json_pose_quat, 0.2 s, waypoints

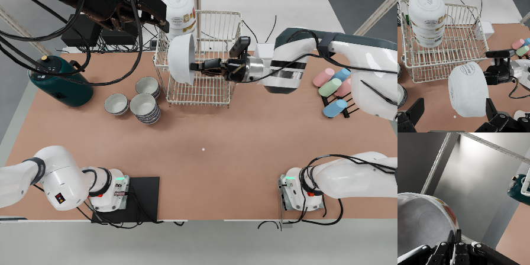R 345 39 519, 0 99 13, 44 12 -89, 7. L 291 127 687, 42 -40 -82, -29 -91 30, 89. Camera -55 18 936, 36 1 -93, -1 -100 -2
{"right": {"position": [0.345, 0.039, 0.519], "rotation": [0.733, -0.641, -0.149, -0.172], "gripper": 0.007}, "left": {"position": [0.291, 0.127, 0.687], "rotation": [0.186, 0.947, -0.104, 0.240], "gripper": 0.089}}

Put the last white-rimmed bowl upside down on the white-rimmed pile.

{"right": {"position": [0.349, 0.069, 0.526], "rotation": [0.749, -0.628, -0.129, -0.169], "gripper": 0.000}, "left": {"position": [0.282, 0.123, 0.684], "rotation": [0.201, 0.947, -0.115, 0.224], "gripper": 0.090}}
